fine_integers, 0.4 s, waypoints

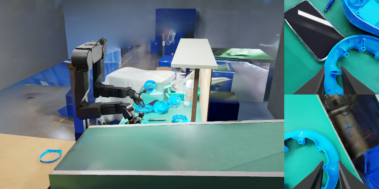R 385 -294 18, 50 -28 -82, -50 -87 0, 27. L 373 141 26, 62 19 -76, 29 -96 0, 29. Camera 562 -1766 818, -10 93 -34, 99 10 0
38469,-29356,1807,27643,-7349,8667,2736,37346,14133,2619,-28224,-4168,-10455,2890

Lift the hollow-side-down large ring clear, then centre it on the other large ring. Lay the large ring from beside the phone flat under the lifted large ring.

38966,-29304,4807,27658,-7523,8672,0,35802,14475,3619,-28232,-4091,-10542,0
